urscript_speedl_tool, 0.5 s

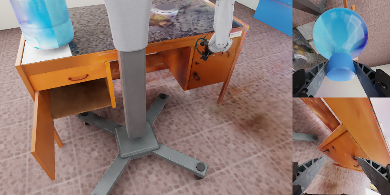R 378 677 1123, 1 67 74, 51 -64 57, 82. L -549 110 1102, -2 94 33, -100 0 -8, 60. Camera 596, 0 69 72, 100 0 0

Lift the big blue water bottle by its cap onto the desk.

speedl(in_tool([0.000, 0.000, 0.000, 0.00, 0.00, 0.00]), a=5) # right
rq_move(0) # right
speedl(in_tool([-0.010, -0.004, 0.006, 0.01, 0.01, 0.01]), a=5) # left
rq_move(191) # left
